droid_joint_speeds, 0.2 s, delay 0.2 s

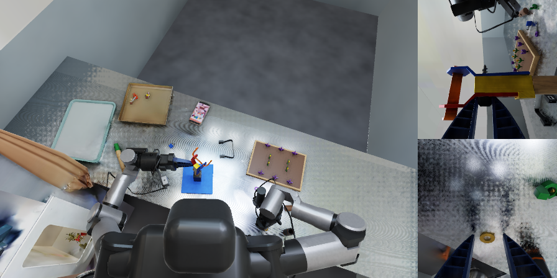R joints -28 -86 57 -132 -68 78 -60, 127 -334 18, -23 -10 -97, 46 -89 -2, 37. L joints -31 34 -18 -72 131 77 -84, 381 28 196, -3 -100 1, -1 -1 -100, 18. Camera 30 -36 1193, 43 -1 -90, 1 -100 2

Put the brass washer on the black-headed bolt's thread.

[0.00, 0.01, 0.00, 0.01, 0.00, 0.00, 0.00, 0.65, 0.00, 0.00, 0.00, 0.00, 0.00, 0.00, 0.00, 1.00]
